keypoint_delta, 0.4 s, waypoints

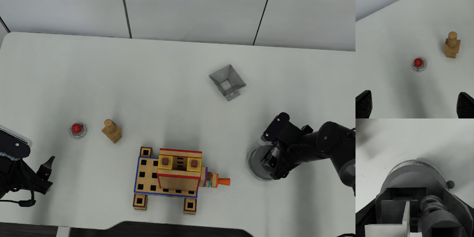R 237 827 262, -29 95 16, 62 6 78, 63. L -300 684 226, 13 71 69, 86 26 -43, 83. Camera 943, 0 92 40, 100 0 0

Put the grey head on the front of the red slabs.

R476476514474470554433482476 L500500500504501498496499502
